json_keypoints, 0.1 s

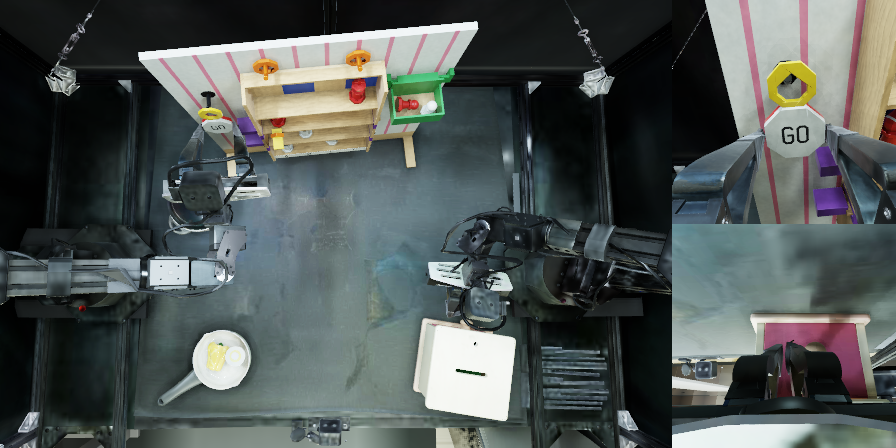R -70 -243 67, -75 13 -65, -16 -99 -1, 0. L 222 171 266, 100 6 -4, 6 -100 -1, 43. Camera 15 -2 855, 11 -1 -99, 0 -100 1
{"right": {"points": [19.8, -257.9, 144.4, -68.8, -232.9, 66.7, -72.0, -252.6, 66.6]}, "left": {"points": [102.4, 163.5, 271.2, 223.9, 139.1, 265.3, 220.2, 202.0, 266.2]}}

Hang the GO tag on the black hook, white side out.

{"right": {"points": [19.7, -257.9, 144.3, -69.0, -233.0, 66.7, -72.1, -252.7, 66.6]}, "left": {"points": [114.8, 166.2, 273.1, 235.0, 163.6, 265.9, 233.8, 183.5, 266.1]}}
